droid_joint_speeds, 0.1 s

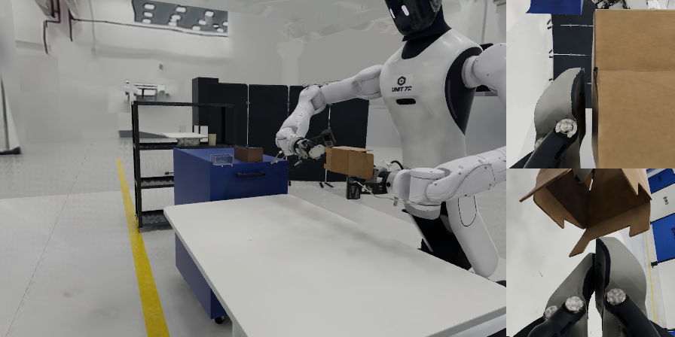R joints -12 -26 -11 -91 -91 4 -55, 369 -131 233, 9 99 -13, 54 6 84, 0. L joints 52 -51 -37 -80 -45 -20 -56, 369 28 188, 5 -100 0, 1 0 100, 2. Camera 1152 790 377, -48 -86 -16, -88 48 1

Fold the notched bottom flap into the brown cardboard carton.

[-0.10, -0.18, 0.06, 0.27, -0.24, 0.64, -0.11, 1.00, -0.09, -0.06, 0.02, 0.13, -0.02, 0.01, -0.17, 1.00]
